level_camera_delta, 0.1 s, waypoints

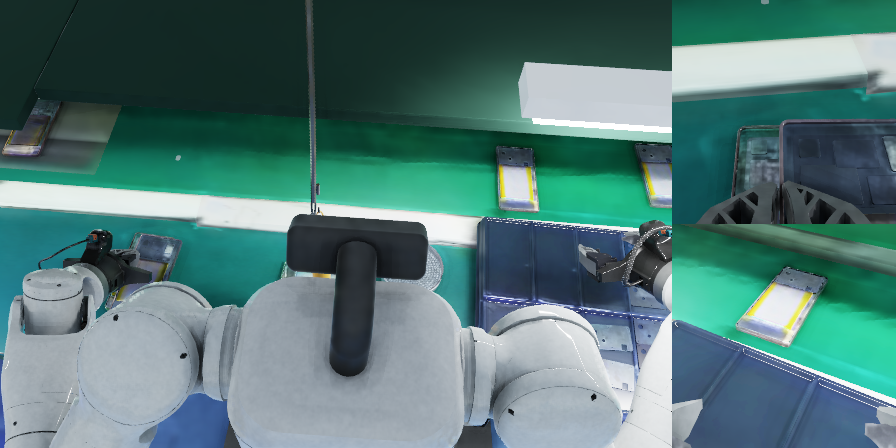R 452 899 569, -24 57 79, 95 -2 30, 79. L -371 984 605, 14 64 76, 98 1 -18, 1. Camera 1044, 0 83 56, 100 0 0

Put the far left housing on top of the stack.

L497503499499499500499
